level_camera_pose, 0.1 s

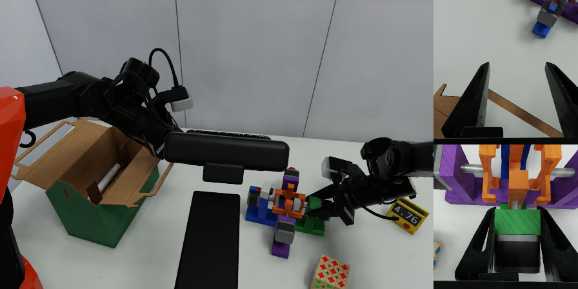R 218 513 416, -75 63 20, 24 -2 97, 36. L -63 398 482, 70 68 21, 27 2 -96, 53. Camera 593, 0 63 78, 100 0 0
R554628354425563520524498597036 L484599370570568521527502404053

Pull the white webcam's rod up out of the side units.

R554629353426564518524500597000 L492602370572568512516501401053
